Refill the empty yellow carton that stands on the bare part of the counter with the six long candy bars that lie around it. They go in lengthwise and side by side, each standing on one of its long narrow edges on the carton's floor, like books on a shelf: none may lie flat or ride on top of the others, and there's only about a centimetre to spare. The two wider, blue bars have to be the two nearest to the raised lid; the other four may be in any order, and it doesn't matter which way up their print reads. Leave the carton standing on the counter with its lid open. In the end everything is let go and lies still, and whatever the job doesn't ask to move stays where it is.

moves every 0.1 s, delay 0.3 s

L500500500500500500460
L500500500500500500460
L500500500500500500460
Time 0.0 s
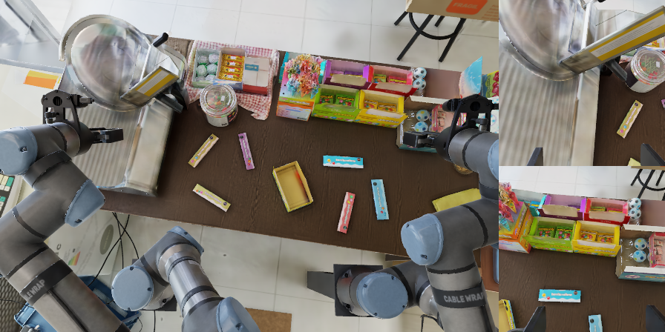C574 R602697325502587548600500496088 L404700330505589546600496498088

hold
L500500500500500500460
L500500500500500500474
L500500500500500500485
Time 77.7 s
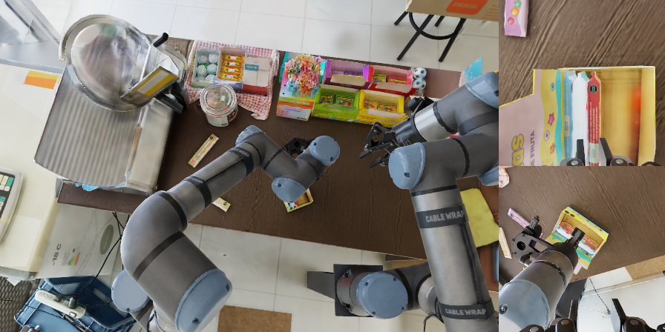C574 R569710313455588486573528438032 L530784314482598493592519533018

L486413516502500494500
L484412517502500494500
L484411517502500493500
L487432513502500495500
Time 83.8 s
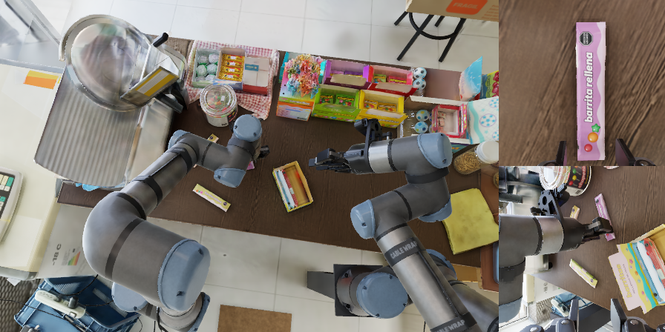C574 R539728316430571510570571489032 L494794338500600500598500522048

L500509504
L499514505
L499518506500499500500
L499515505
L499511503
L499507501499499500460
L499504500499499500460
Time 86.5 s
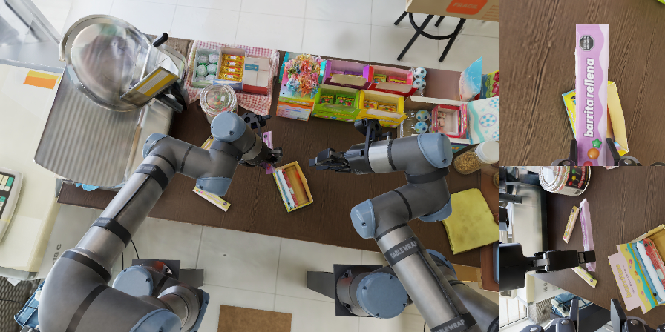C574 R539728316430571510570571489032 L514755322541591497591459504028

L546446461502512475490
L544449467501509480490
L539456476501506487490
L533463483501504492490
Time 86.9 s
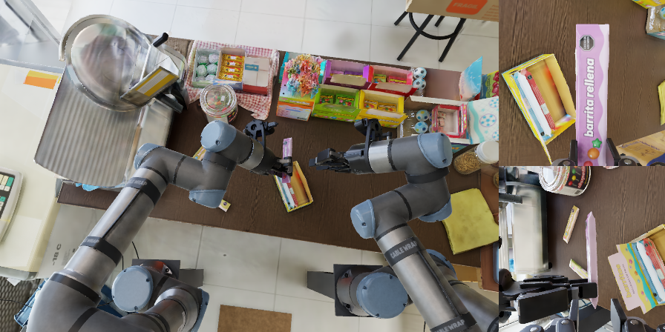C574 R539728316430571510570571489032 L524744313560580493580440495028

L523473490501502496490
L515482494
L508490496
L504494497
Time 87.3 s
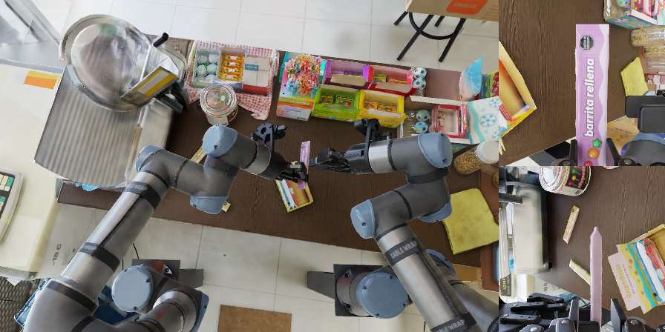C574 R539728316430571510570571489032 L534734307569572490571430491028

L502496498
L501497499
L500498499
hold
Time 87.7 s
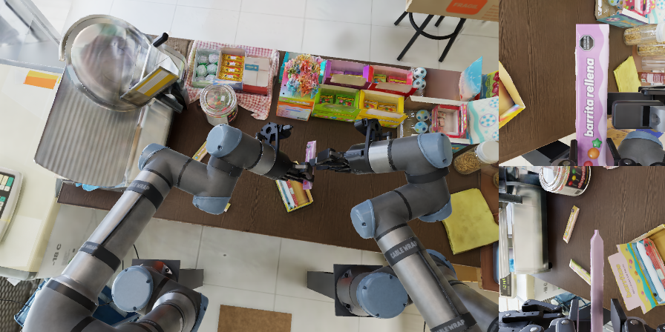C574 R539728316430571510570571489032 L537731306570571489570429490028

hold
hold
hold
hold
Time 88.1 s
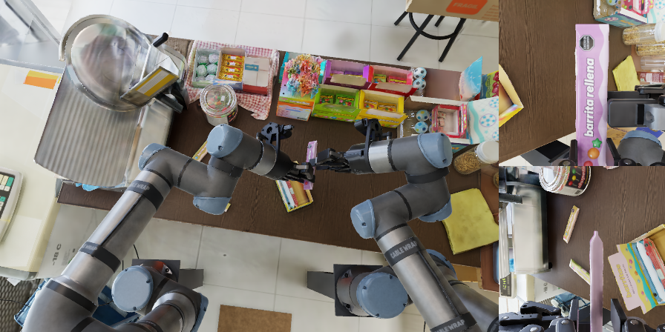C574 R539728316430571510570571489032 L537730305570571489570429490028

hold
R500501500
R499502500
R499502501
R499503500500500499468
R500503500500500499468
R500502500500500499468
hold
R500501500500500500479
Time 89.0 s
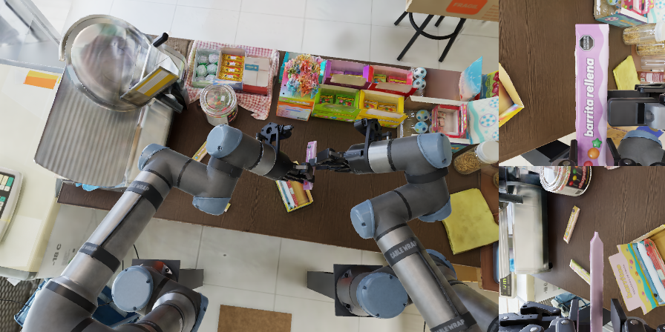C574 R539728316430571510570571490032 L537730305570571489570429490028

R500500500500500500491
R500500500500500500491
R500500500500500500491
hold
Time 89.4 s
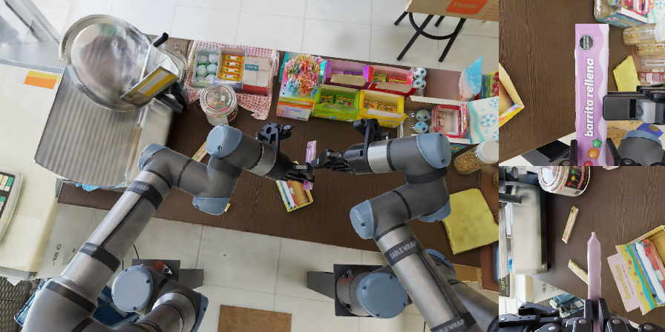C574 R539729316430571511570570490009 L537730305570571489570429490029

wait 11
L500500500500500500522
L500499500500500500522
L500499500500500500522
L499498500500500500522
L493490501500500500516
L487483502
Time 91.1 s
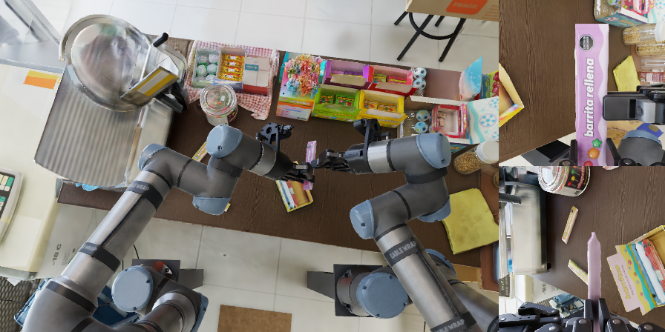C574 R539729316430571511570570490009 L537730305570571489570429490031

L476468504
L466457506
L458447507
L453440507
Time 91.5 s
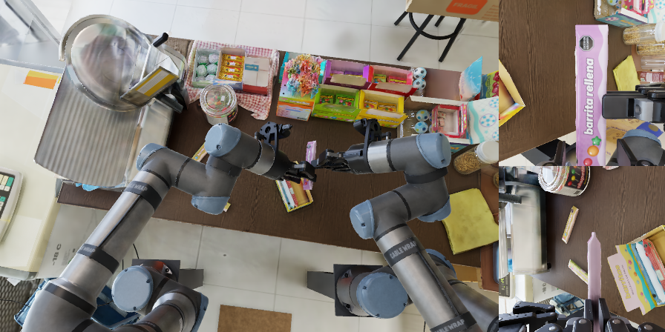C574 R539729316430571510570570490009 L535729306570571489570430490050

L463452505
L474466503
L485480501
L492489500
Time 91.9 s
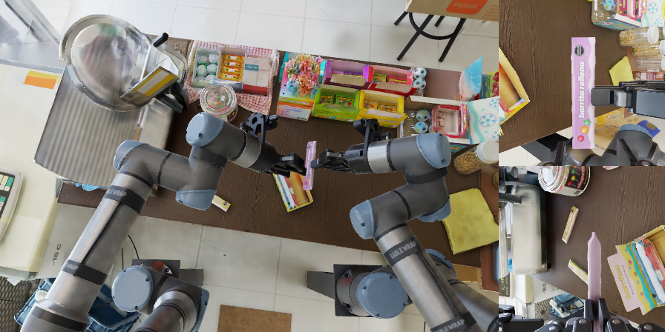C574 R539729316430571510570570490009 L526717307570571489570430490050

L497495500
hold
L502502500
L503504500
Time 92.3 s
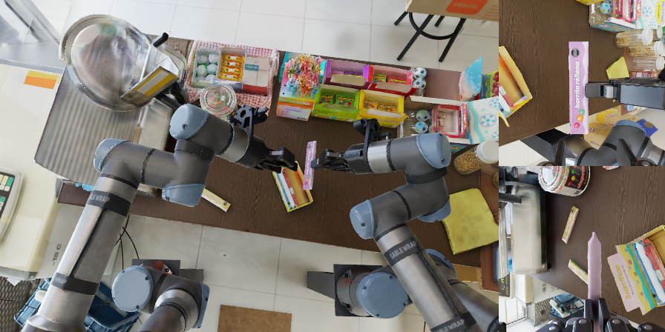C574 R539729316430571510570570490009 L521711308570571489570429490050

L503504500
L503504499
L502504499
L501503499
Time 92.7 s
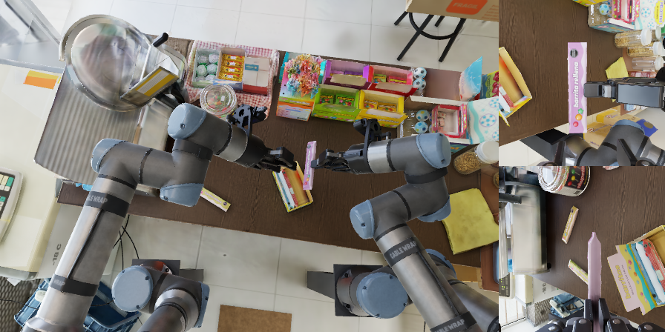C574 R539729316430571510570570490009 L520710308570571490570429490050

hold
hold
hold
hold
